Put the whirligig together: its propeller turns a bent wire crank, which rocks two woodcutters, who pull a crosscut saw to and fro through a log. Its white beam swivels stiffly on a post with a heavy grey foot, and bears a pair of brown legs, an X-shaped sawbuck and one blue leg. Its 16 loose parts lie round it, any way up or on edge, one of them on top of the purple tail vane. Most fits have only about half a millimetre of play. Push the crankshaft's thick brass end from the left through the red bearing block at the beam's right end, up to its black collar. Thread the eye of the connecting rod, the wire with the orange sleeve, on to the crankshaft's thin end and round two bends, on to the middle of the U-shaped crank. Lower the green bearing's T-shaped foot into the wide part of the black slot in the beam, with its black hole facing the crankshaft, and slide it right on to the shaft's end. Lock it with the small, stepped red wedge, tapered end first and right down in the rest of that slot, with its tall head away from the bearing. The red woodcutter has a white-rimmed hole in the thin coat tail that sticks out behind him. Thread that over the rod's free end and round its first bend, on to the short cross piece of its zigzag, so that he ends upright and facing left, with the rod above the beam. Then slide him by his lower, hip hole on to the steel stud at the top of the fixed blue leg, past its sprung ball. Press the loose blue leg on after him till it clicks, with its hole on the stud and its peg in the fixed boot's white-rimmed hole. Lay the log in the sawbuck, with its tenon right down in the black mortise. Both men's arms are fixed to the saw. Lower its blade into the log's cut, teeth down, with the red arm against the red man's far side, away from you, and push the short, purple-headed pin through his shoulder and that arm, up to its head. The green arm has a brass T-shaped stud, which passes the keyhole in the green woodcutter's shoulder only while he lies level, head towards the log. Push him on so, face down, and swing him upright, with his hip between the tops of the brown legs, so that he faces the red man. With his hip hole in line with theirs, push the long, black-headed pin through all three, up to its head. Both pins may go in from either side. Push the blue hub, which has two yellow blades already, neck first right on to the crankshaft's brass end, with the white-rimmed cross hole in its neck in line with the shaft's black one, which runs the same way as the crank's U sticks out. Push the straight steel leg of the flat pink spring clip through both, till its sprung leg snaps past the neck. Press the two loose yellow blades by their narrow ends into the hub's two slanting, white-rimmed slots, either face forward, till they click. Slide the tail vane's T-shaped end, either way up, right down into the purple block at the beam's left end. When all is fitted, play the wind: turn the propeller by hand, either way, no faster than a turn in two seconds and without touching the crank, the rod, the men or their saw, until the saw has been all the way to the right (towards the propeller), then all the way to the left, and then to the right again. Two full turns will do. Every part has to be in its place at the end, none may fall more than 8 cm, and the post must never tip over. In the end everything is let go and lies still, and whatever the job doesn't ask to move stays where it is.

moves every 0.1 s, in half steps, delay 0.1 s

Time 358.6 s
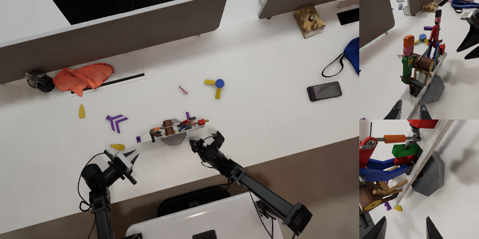C581 R513801278449570550544571446041 L455777260565530570572505431019

R564532574471560515500 L485520465518474482500
R566532573473562515500 L489518457520474483500
R571532566475560516506 L493520450520476481500
R572532562477560514506 L495518446521478479500
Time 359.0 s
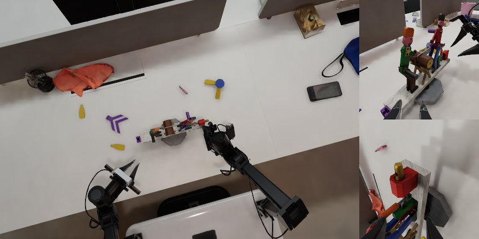C581 R525806292461574555513563423043 L455783250558515580581501441019

R582534563477564516506 L496514457518482482500
R591538566476570518500 L495506467516486486500
R605542563475576522505 L492498485510490493500
R612542561475580522500 L490494499505492497500
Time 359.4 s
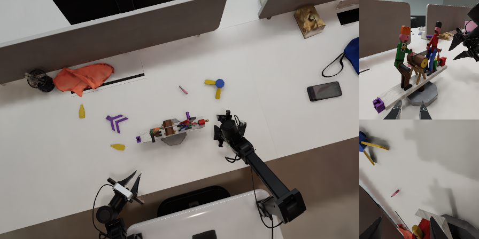C581 R542812304476578557472551419050 L456786242554502584584498447019

R616542554476582524505 L491494508502494501500
R619542549479582523500 L491500508502494501500
R584532563484570520505 L491500508502494501500
R547520582487558515500 L491498508502494501500
